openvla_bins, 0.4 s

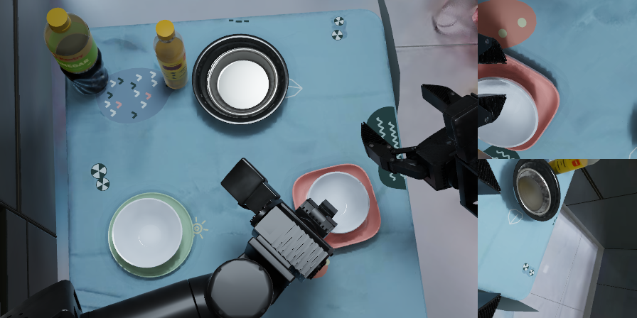R 216 -79 1040, -46 -55 70, 84 -53 14, 72. L 122 100 1123, 24 -1 97, 66 -73 -18, 3. Camera 1158, 0 -25 -97

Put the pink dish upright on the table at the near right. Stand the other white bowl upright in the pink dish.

128 128 128 128 128 128 226 129 129 129 128 128 128 0
